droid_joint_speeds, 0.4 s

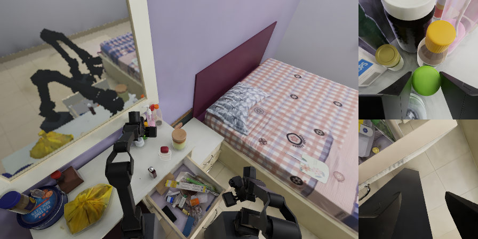R joints -16 74 15 -25 -3 -31, 141 -263 -51, 10 2 -100, 25 -97 1, 56. L joints 4 115 78 -19 4 5, 498 256 61, 57 -2 -82, -4 -100 0, 31. Camera -97 46 885, 64 -1 -77, -2 -100 0

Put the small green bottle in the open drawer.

[0.00, 0.00, 0.00, 0.00, 0.00, 0.00, 0.35, -0.10, -0.13, -0.04, -0.08, -0.06, -0.08, 0.71]
